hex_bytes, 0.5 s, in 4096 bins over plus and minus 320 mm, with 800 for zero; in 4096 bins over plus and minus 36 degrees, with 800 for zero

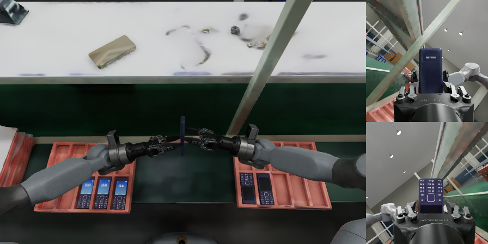R 8 683 314, -97 -20 16, -1 64 77, 66. L -7 704 298, 97 -19 16, 0 -64 -77, 54. Camera 1024, 0 88 47, 100 -1 0

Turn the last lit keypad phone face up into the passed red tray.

7FD8047FA7F980F80AE01802802800800800800DEF
